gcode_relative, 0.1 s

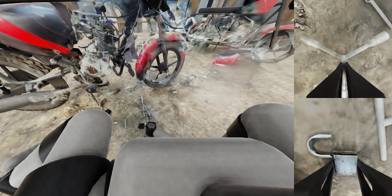R 344 23 24, -1 -1 -100, 98 -21 -1, 44. L 403 416 69, 21 -14 -97, -49 -87 2, 7. Base. Camera 63 60 747, 70 0 -72, 0 -100 0

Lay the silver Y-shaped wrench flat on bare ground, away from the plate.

T1 G91 G1 X-0.2 Y-0.5 Z-1.1 A0.0 B0.0 C0.0 S0.0
T2 G91 G1 X0.0 Y0.0 Z0.0 A0.0 B0.0 C0.0 S0.0
